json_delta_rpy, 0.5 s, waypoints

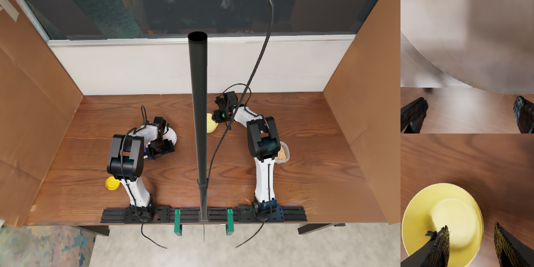R 508 -82 74, 46 38 -80, 32 -91 -25, 44. L 300 214 25, 4 0 -100, 33 -94 2, 90. Camera -193 4 959, 56 1 -83, 0 -100 -1

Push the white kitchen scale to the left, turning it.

{"right": {"position": {"x": 0.0, "y": 0.0, "z": 0.1}, "rotation": {"roll": 0.0, "pitch": -0.1, "yaw": 0.0}}, "left": {"position": {"x": 32.0, "y": 33.6, "z": 6.4}, "rotation": {"roll": 0.5, "pitch": 0.3, "yaw": -12.9}, "grip": 0.98}}
